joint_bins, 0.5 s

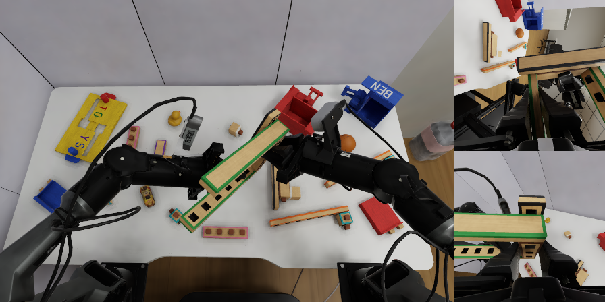R joints 27 64 -46 73 33 -54, 248 -53 332, 45 83 -34, 67 -56 -49, 31. L joints -30 74 -51 -73 52 -8, 199 8 299, 6 -90 -42, 29 -39 87, 15. Camera 12 8 854, 40 3 -92, 0 -100 -4

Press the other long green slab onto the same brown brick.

121 130 152 163 131 99 0 126 143 132 124 131 132 0
